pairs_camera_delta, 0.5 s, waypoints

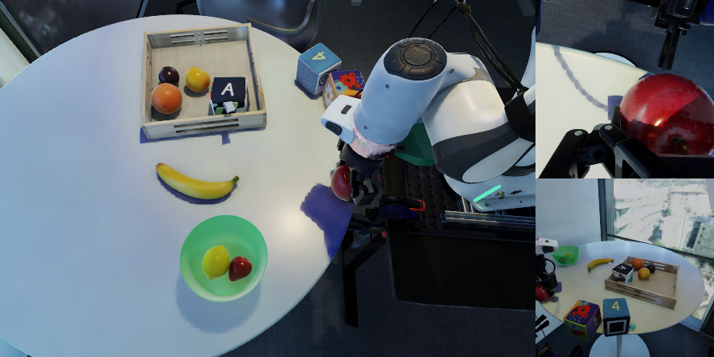R 168 11 721, -3 46 89, 17 88 -45, 75. Camera 676, 1 -45 -89

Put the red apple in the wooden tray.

position x=-27 y=-74 z=-60 rotation rx=+0.2 ry=+2.6 rz=+2.9 grip=-21
